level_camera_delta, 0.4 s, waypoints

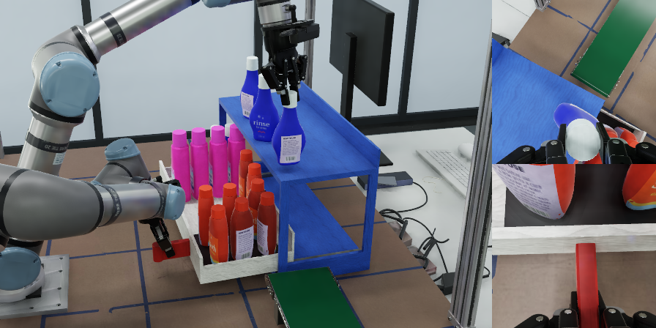R -196 939 1451, 30 95 8, 27 0 -96, 18. L 102 531 1458, 18 97 -18, -70 0 -71, 32. Camera 1005, 0 43 90, 100 0 0

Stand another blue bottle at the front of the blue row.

R501496500501500500483 L380478630500455500468
